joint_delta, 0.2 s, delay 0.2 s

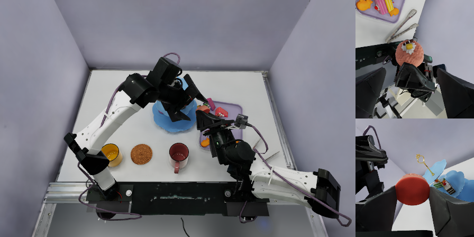R joints 64 50 24 50 46 28, 232 -88 321, 93 25 28, 38 -63 -68, 53. L joints -46 98 118 -66 16 -78, 228 -54 353, 27 -68 -68, 30 -61 73, 93. Camera -165 19 933, 52 -1 -86, 0 -100 2

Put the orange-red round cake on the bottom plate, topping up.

R500500500500500500460 L489513449565474487500
